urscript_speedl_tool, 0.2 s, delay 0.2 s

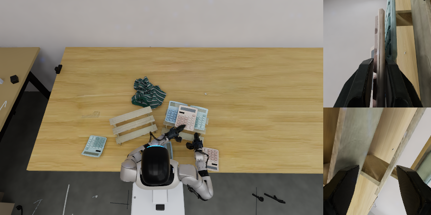R 232 1122 444, 9 45 89, -26 -85 46, 45. L 143 1050 485, 84 -7 53, 3 100 8, 12. Camera 1192, 0 86 51, 100 0 0

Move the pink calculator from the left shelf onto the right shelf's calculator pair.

speedl(in_tool([-0.003, 0.006, 0.001, -0.01, -0.01, 0.00]), a=5) # right
rq_move(115) # right
speedl(in_tool([0.000, 0.000, 0.000, 0.03, 0.00, 0.02]), a=5) # left
rq_move(116) # left
